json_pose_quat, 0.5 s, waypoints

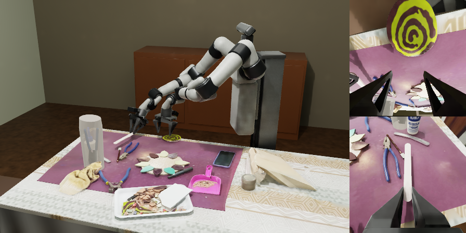R 567 -86 49, 44 60 -67, 81 -59 0, 18. L 399 -28 62, 11 8 -99, -82 57 -4, 72. Camera 537 1797 820, -10 -93 -34, -99 11 0
{"right": {"position": [0.567, -0.086, 0.049], "rotation": [0.182, -0.816, -0.413, -0.362], "gripper": 0.018}, "left": {"position": [0.399, -0.028, 0.062], "rotation": [0.070, -0.463, 0.884, 0.011], "gripper": 0.072}}

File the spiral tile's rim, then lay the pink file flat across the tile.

{"right": {"position": [0.550, -0.090, 0.058], "rotation": [0.187, -0.809, -0.427, -0.357], "gripper": 0.005}, "left": {"position": [0.416, -0.012, 0.076], "rotation": [0.006, -0.507, 0.861, -0.039], "gripper": 0.066}}
